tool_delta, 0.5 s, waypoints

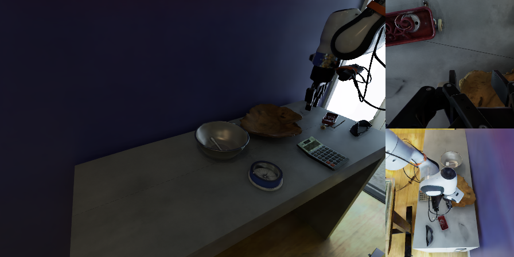R 498 351 721, 2 100 0, -79 2 -61, 50. Camera 458, -1 53 85, 100 1 0

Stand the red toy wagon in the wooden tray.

R548337509498500482499
